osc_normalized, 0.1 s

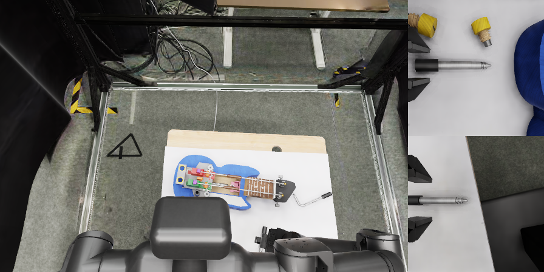R 83 -295 67, 3 -1 -100, 23 97 0, 50. L 55 54 28, 34 -7 -94, -18 -98 1, 37. Camera 59 -16 1364, 36 -1 -93, 3 -100 2

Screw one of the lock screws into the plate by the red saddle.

[0.000, 0.000, 0.000, 0.000, 0.000, 0.000, 0.05, 0.005, -0.002, -0.017, 0.000, 0.000, 0.000, 0.32]
